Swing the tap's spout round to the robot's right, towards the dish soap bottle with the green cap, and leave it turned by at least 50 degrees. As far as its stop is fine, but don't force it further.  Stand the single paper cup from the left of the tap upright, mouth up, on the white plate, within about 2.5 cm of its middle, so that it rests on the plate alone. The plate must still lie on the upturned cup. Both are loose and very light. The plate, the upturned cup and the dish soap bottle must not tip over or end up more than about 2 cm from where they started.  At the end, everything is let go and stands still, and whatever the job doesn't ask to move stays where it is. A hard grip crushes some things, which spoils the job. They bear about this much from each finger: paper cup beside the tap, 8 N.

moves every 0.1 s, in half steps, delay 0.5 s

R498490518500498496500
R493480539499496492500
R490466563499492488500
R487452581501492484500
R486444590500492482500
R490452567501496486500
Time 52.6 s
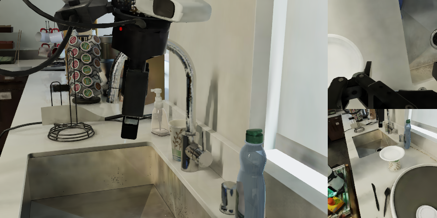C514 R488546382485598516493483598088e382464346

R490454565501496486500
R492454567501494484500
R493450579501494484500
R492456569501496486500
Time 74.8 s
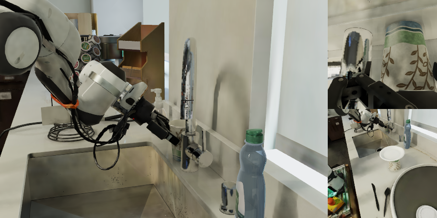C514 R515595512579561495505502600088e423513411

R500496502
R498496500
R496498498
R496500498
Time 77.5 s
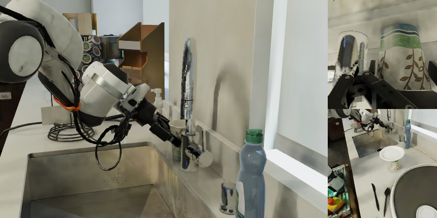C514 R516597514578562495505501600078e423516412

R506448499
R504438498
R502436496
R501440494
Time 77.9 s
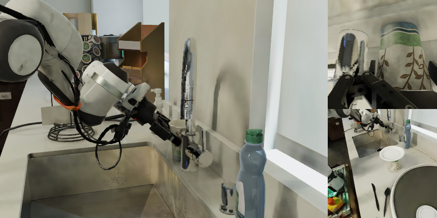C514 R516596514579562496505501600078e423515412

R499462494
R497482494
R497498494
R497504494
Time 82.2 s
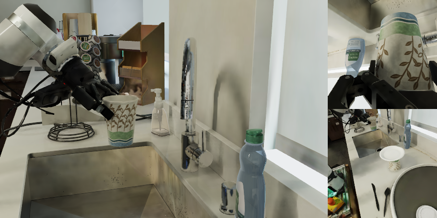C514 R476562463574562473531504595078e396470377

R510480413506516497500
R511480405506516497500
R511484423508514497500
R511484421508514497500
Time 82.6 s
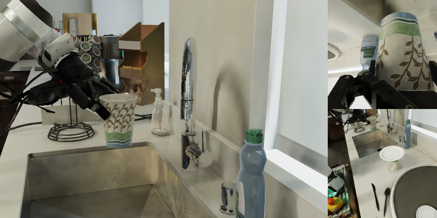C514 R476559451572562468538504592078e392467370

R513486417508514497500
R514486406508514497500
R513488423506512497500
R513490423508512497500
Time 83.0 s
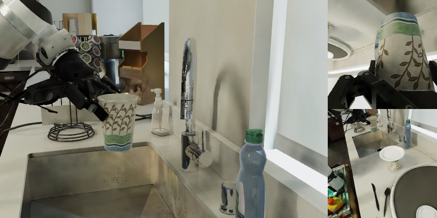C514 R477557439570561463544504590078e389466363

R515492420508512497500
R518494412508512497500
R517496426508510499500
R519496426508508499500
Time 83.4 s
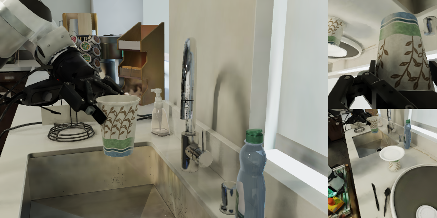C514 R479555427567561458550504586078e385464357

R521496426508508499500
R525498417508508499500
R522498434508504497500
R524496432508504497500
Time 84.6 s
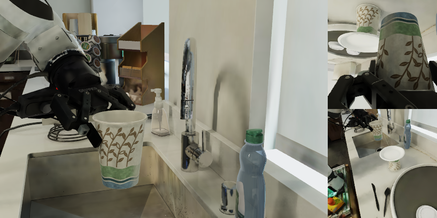C514 R484554390558561446566503575078e375464342

R527494441506502495500
R527494443506502495500
R526494450506502495500
R524494458506500495500
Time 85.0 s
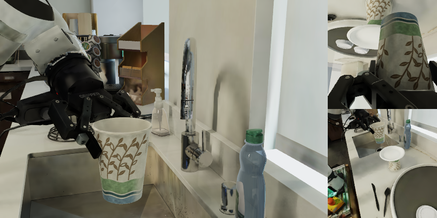C514 R487554378555561443570503571078e372465338

R522494474506498495500
R520494480504496496500
R520494482504496496500
R520496482504496496500
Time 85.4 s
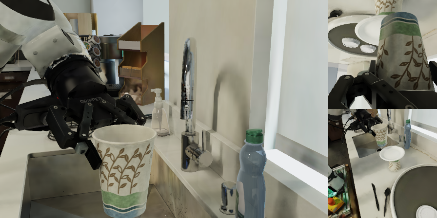C514 R488554368553561441573502568078e369466336

R522496482506496495500
R522496482506496495500
R522494482504498496500
R519494488504496496500
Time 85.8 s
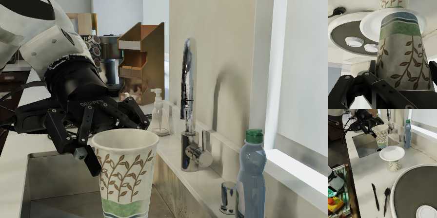C514 R489554363552561440575502567078e368466335

R520494494504496496500
R518494498504494496500
R518494500504494496500
R518494500504494496500
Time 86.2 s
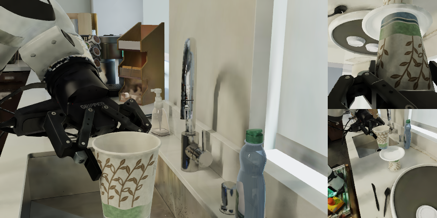C514 R490554360551561440575502566078e367466334

R518494500504494496500
R514496499504496498500
R508498499
hold
hold
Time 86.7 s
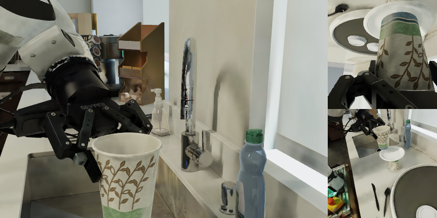C514 R490554358551561440575502566078e367467334

hold
hold
R513504487
R526508472
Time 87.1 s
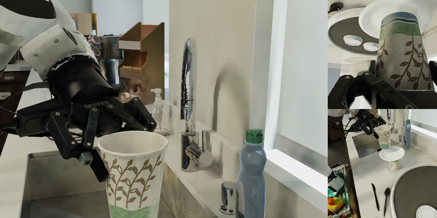C514 R492553358553562442574500567078e366467333

R542514454
R549518447
R542518458
R534526471
R529532483
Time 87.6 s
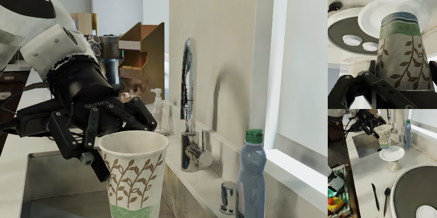C514 R493553358553562442574499567078e366467333

R523526492
R518530498
R514528503
R512528503
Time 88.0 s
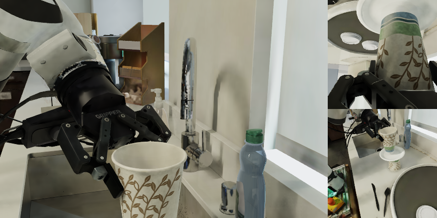C514 R498555350554562442574499568078e368466334

R510526503
R508524503
R504524504
R503526506
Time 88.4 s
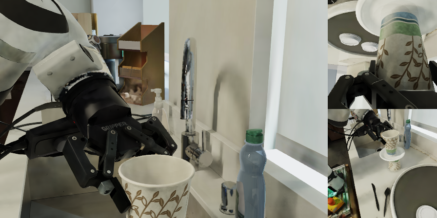C514 R499559348553562443573501568078e370466335

R503524506
R503518506
R505514506
R504510504
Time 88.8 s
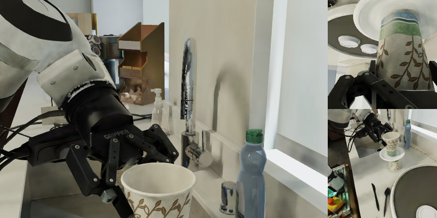C514 R500562349553562442573501568078e372465337

R504508504
R504508504
R504506504
R504506504
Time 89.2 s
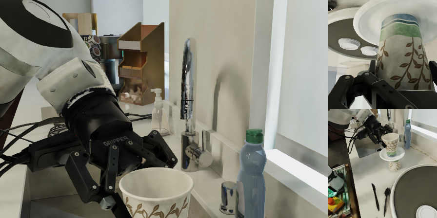C514 R500564349553562442573501568078e373465337

R504504504
R505500506
R507496505
R506494503
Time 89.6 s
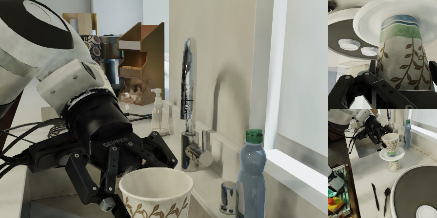C514 R500564349553562442573500568078e374465337

R504494502
R502496500
hold
hold
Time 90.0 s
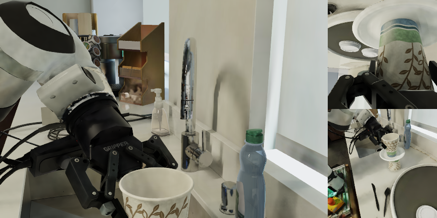C514 R499566349553562442574500567078e375465338

R500500498498502500510
R498500498498500500510
R498500496498502500507
R498500496
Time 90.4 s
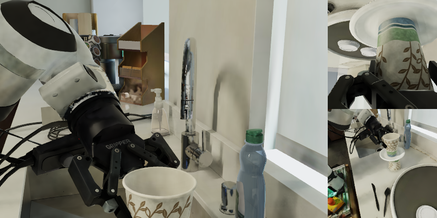C514 R500565350553562442574499567078e375465339

R498498496
hold
hold
hold
hold
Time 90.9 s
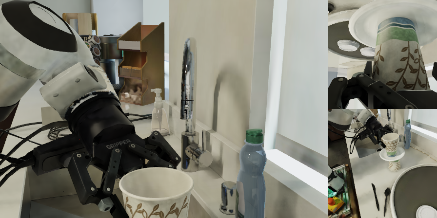C514 R500565350553562442574500567088e375465339

hold
R489502511
R478504524
R467504537
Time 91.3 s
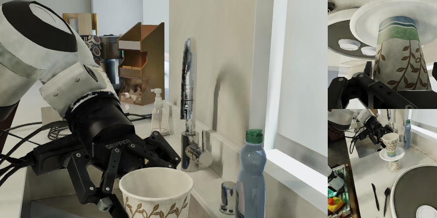C514 R500565350553561441574500567088e375465339

R456504544
R446492551
R439480554
R429452561
R424430565
R431430556
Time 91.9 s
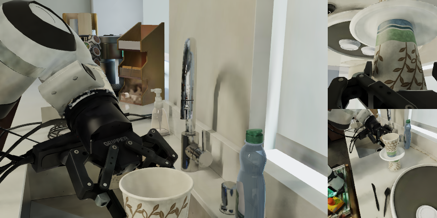C514 R499564352553561441575500567088e375465339

R442436545
R462458524502496504500
R477478508500496504500
R486492501501496506500
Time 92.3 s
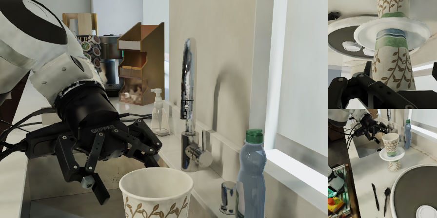C514 R492562361552560440576500566088e372465339

R488498499501496506500
R488500501501496506500
R488500501501496506500
R490498501
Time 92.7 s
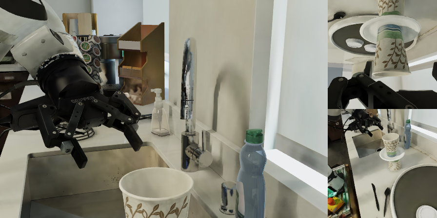C514 R485553368553560440575498566088e366466335

R492498499
R496500496
R498504496
R498506496
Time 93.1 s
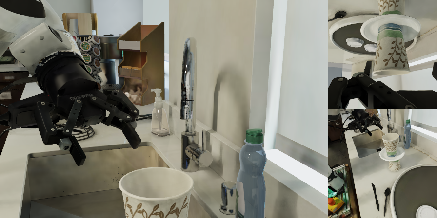C514 R485553368553560440575499566088e365467335

R498504498
hold
hold
hold
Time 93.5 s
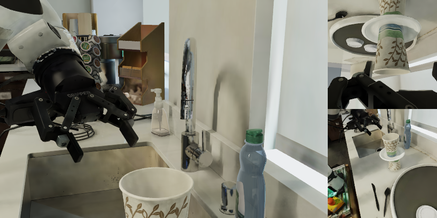C514 R484552368553561441574500567088e365467334

hold
hold
hold
hold
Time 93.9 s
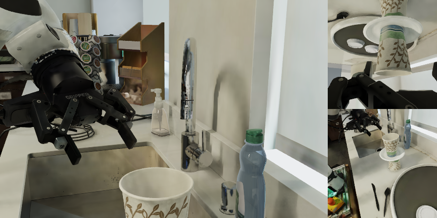C514 R483552368553561441574501567088e364467333

hold
hold
hold
hold
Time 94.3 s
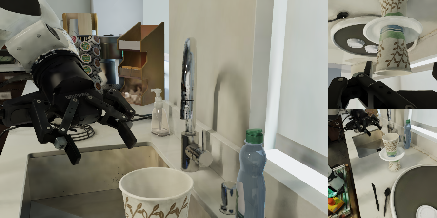C514 R483552368553561441574501567088e364467333

hold
hold
hold
hold
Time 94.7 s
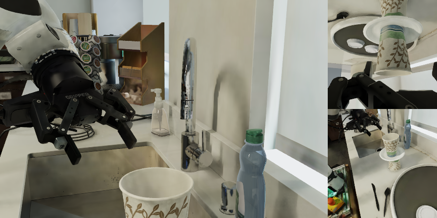C514 R483552368553561441574501567088e364467333

done
